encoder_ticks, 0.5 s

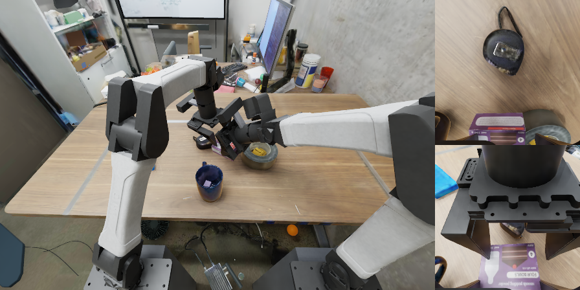R joints 30 96 58 -3 -17 -19, 358 -3 87, 48 62 -62, 82 -57 7, 67. L joints -23 129 121 -77 5 -77, 391 23 108, 4 -12 -99, 81 -58 11, 74. Camera -61 26 545, 69 2 -73, 2 -100 -1
2385,3142,2711,2017,1850,1829,67,1790,3515,3422,1175,2106,1173,74

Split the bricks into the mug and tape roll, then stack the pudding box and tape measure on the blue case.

2383,3131,2710,2041,1888,1778,26,1790,3526,3424,1166,2107,1173,74
